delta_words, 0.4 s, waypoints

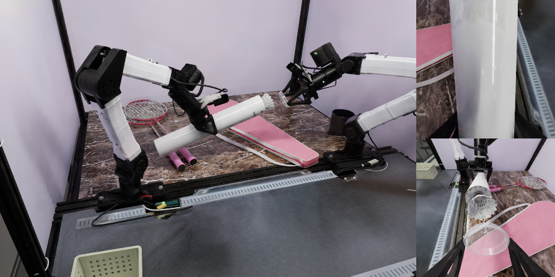R 280 397 1008, -86 49 -11, -15 -4 99, 66. L 14 479 939, 62 77 11, 20 -2 -98, 62. Camera 618, 0 49 87, 100 0 0

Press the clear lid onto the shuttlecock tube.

R left 34 up 15 near 26 tipnear 4 ccw 2 tipleft 9 close 5 L right 0 close 7
